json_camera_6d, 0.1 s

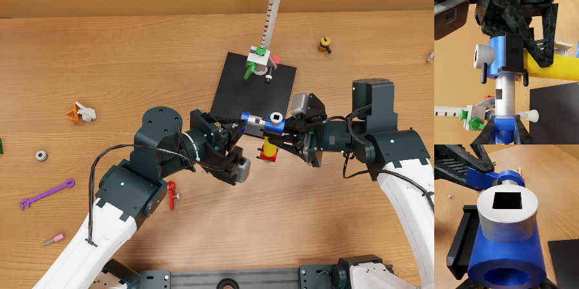R 113 -20 712, -89 -5 45, 26 -86 44, 28. L 41 -33 674, 80 -36 48, -7 73 67, 14. Camera 928, 0 -32 -95
{"right": {"position": [0.113, -0.020, 0.712], "rotation": [-0.367, -0.507, -0.780, 0.263, -0.860, 0.436], "gripper": 0.028}, "left": {"position": [0.041, -0.033, 0.674], "rotation": [0.592, 0.576, -0.564, -0.071, 0.735, 0.675], "gripper": 0.014}}

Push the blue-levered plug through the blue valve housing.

{"right": {"position": [0.112, -0.019, 0.712], "rotation": [-0.366, -0.508, -0.780, 0.262, -0.860, 0.437], "gripper": 0.000}, "left": {"position": [0.043, -0.034, 0.673], "rotation": [0.591, 0.576, -0.565, -0.069, 0.734, 0.676], "gripper": 0.000}}
